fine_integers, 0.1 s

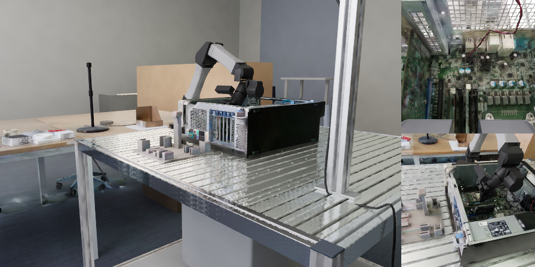R 363 157 58, 31 -52 -79, -87 -50 -1, 0. Camera 1677 -135 283, -98 12 -18, 12 99 0
36310,15675,5784,23457,-13631,8061,27

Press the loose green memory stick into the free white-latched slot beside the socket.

35944,15976,5399,23484,-13556,8301,0
